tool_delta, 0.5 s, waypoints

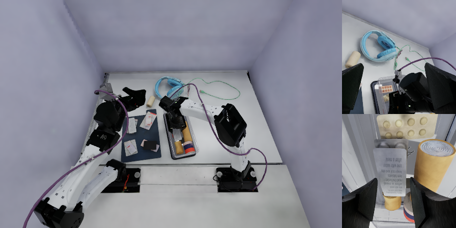R 29 799 360, -4 99 12, 98 2 22, 51. L -164 525 417, 17 1 99, 77 -62 -13, 96. Camera 846, 0 86 51, 100 0 0

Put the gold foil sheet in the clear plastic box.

R497526425500500501499 L500500500500500500500
